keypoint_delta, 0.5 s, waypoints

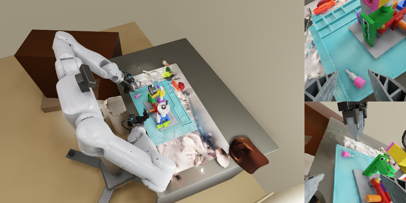R -88 1016 637, -3 32 95, 86 -48 19, 81. L -115 1017 816, 59 80 10, -10 19 -98, 44. Camera 1118, 0 82 57, 100 0 0

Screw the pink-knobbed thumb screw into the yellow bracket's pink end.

R500500500496502499504498501 L504515467495504550429523531
